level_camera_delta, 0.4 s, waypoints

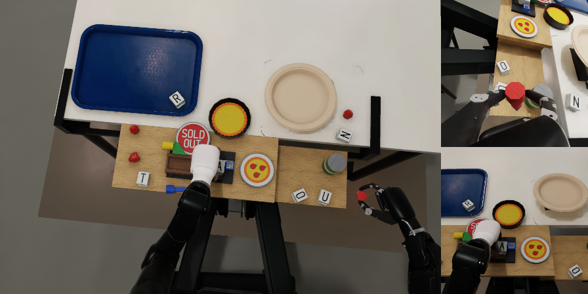R 394 1114 108, -69 68 24, 8 -27 96, 25, tips 0 101 182, 1 141 180, -8 100 123, -30 101 120, -51 110 120. L -16 1184 205, 30 95 2, 9 -4 99, 36, tips 12 104 185, 12 155 185, 14 106 127, 37 110 123, 59 116 121. Camera 1233, 0 98 22, 100 0 0

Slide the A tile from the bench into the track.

R500500500500500500484t500499500i500499500 L515499498500501505478
